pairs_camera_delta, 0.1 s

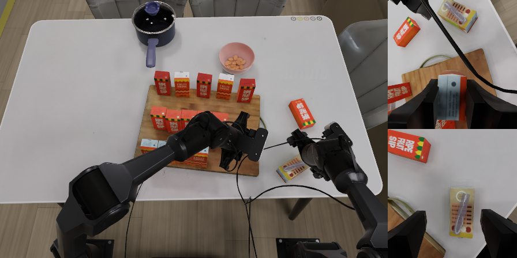R 323 77 811, 14 12 98, 54 82 -18, 72. L 140 43 783, 47 19 86, -37 93 0, 30. Camera 863, 0 -43 -90

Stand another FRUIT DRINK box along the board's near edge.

R: position x=+11 y=+0 z=+12 rotation rx=+2.8 ry=+3.9 rz=-3.3 grip=+1 | L: position x=-46 y=+27 z=-3 rotation rx=-20.5 ry=-8.9 rz=-10.7 grip=-6
